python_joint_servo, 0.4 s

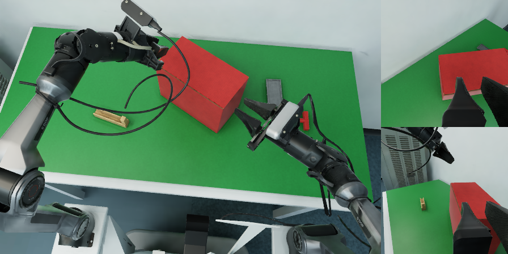R joints 8 67 -26 -63 -53 43, 273 -111 254, 60 80 -8, 80 -59 5, 28. L joints -15 89 -85 -29 46 37, 405 104 296, 56 -52 -64, -67 -74 1, 30. Camera -30 1 861, 38 2 -93, 7 -100 0
right.servo_j([0.146, 1.178, -0.446, -1.100, -0.926, 0.750])
right.gripper.move(0.028)
left.servo_j([-0.269, 1.556, -1.480, -0.503, 0.796, 0.642])
left.gripper.move(0.030)

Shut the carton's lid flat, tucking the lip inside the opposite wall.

right.servo_j([0.145, 1.178, -0.447, -1.102, -0.925, 0.754])
right.gripper.move(0.030)
left.servo_j([-0.257, 1.522, -1.523, -0.490, 0.842, 0.621])
